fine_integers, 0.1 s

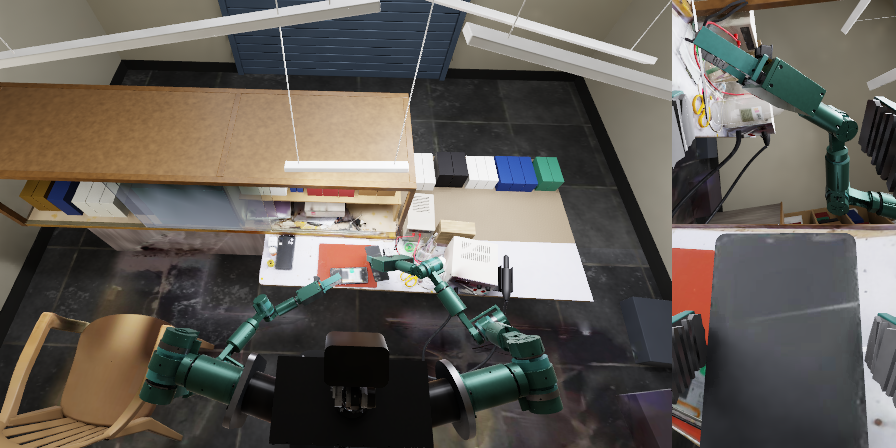R 532 -132 89, 49 43 -76, 28 -90 -34, 75. L 398 39 176, 49 -87 9, -16 1 99, 79. Camera -82 38 1528, 47 1 -88, 3 -100 1
53241,-13215,8870,-25985,-2378,-7863,7536,39815,3870,17553,14751,2843,5295,7930

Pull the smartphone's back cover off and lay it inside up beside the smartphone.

53707,-13928,8193,-26879,-2985,-7990,6434,39714,4070,17599,14812,2823,5343,8000
